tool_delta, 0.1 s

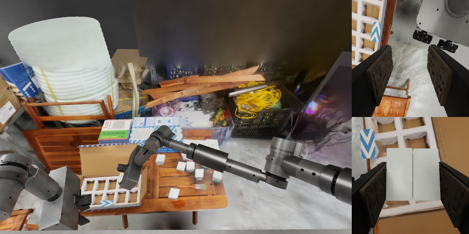R -225 697 354, -50 87 5, 9 0 100, 42. L -287 577 174, 6 100 2, 34 -1 -94, 34. Base. Camera 829, 0 68 73, 100 0 0

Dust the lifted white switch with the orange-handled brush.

R492499511500500501494 L500500500500500500499 B500500500
